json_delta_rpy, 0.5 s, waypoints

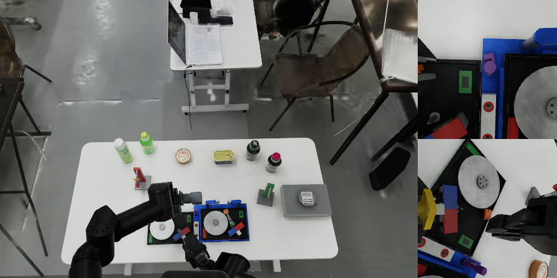R 342 48 74, 60 43 -68, 58 -81 0, 16. L 479 103 56, 0 -10 -99, -100 -9 1, 13. Camera 70 -49 1437, 49 2 -87, 3 -100 0

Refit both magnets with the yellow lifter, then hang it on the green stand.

{"right": {"position": {"x": 0.3, "y": -0.1, "z": 0.5}, "rotation": {"roll": 0.0, "pitch": -0.1, "yaw": 0.0}, "grip": 0.00}, "left": {"position": {"x": 7.7, "y": -9.5, "z": -4.9}, "rotation": {"roll": 4.5, "pitch": -0.4, "yaw": -1.6}}}
